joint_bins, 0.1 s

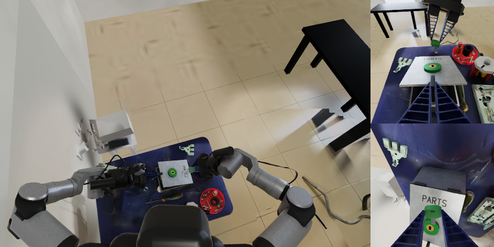R joints -60 -63 64 -101 -87 47 26, 397 -94 153, 18 45 -88, -92 -25 -31, 29. L joints -69 75 -103 -104 32 -25 61, 361 85 187, 26 -87 -42, -96 -28 -1, 8. Camera 73 -40 1272, 46 0 -89, 1 -100 1

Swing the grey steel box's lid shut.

119 139 130 138 124 142 136 0 139 125 136 136 118 125 124 0
